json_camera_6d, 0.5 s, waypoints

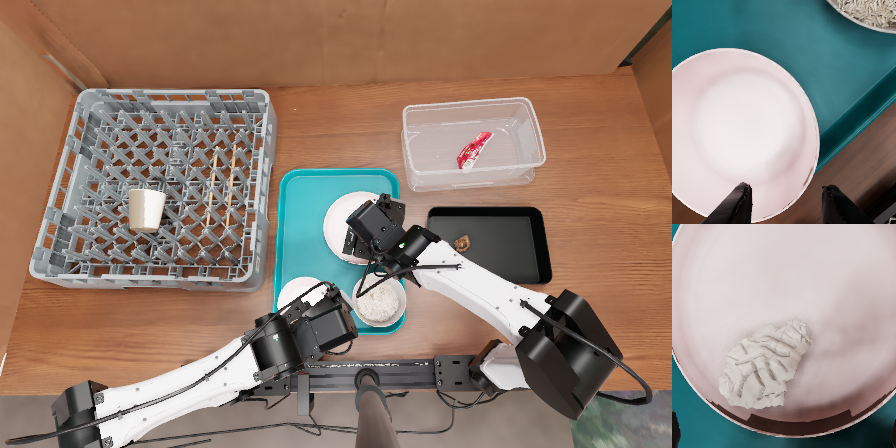R 76 39 845, -15 -4 99, 96 22 16, 86. L -45 194 776, 12 3 99, 68 73 -10, 31. Camera 914, -3 -32 -95
{"right": {"position": [0.076, 0.039, 0.845], "rotation": [0.222, -0.975, -0.004, 0.963, 0.219, 0.159], "gripper": 0.086}, "left": {"position": [-0.045, 0.194, 0.776], "rotation": [0.725, -0.685, -0.072, 0.678, 0.728, -0.102], "gripper": 0.031}}

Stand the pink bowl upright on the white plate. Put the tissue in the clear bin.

{"right": {"position": [0.072, 0.036, 0.843], "rotation": [0.244, -0.970, -0.001, 0.959, 0.241, 0.151], "gripper": 0.086}, "left": {"position": [-0.043, 0.197, 0.786], "rotation": [0.724, -0.687, -0.063, 0.681, 0.726, -0.091], "gripper": 0.032}}
